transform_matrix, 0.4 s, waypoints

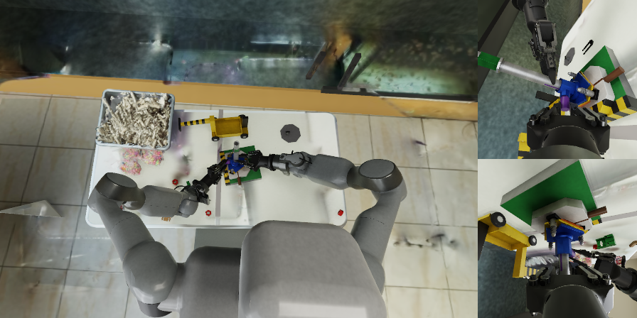R 487 59 138, 22 84 -50, -97 26 1, 22. L 479 107 101, 77 -54 -34, -47 -13 -87, 19. Camera 70 47 1388, 32 0 -95, 5 -100 1
right matrix: -0.135 -0.966 0.222 0.487 -0.481 0.260 0.837 0.059 -0.866 0.007 -0.500 0.138; gripper: 0.022
left matrix: -0.424 -0.474 0.772 0.479 -0.835 -0.125 -0.536 0.107 0.351 -0.872 -0.342 0.101; gripper: 0.019

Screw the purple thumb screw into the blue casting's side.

right matrix: -0.136 -0.966 0.221 0.487 -0.481 0.259 0.837 0.059 -0.866 0.007 -0.500 0.138; gripper: 0.000
left matrix: -0.498 -0.203 0.843 0.481 -0.854 -0.053 -0.518 0.108 0.149 -0.978 -0.147 0.100; gripper: 0.000
